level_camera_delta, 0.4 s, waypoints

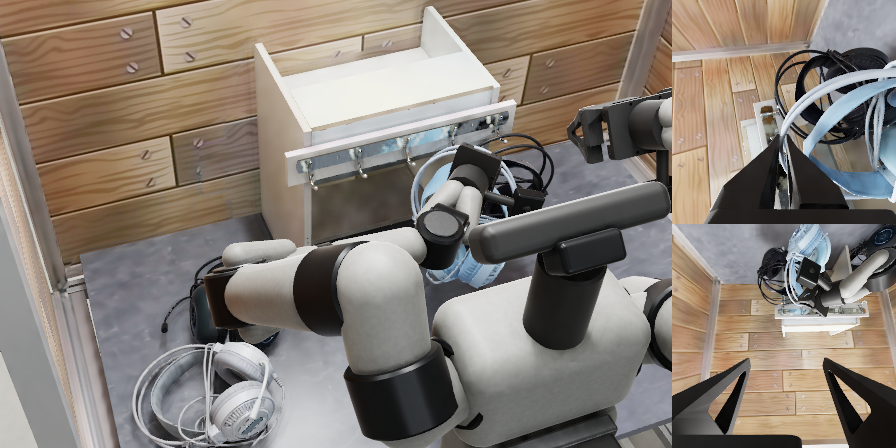R 341 697 874, -28 60 75, -94 -1 -34, 89. L 229 886 1029, 38 26 89, -22 96 -19, 8. Camera 1235, 0 71 71, 100 0 0

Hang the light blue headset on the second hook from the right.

L497507499502502503492
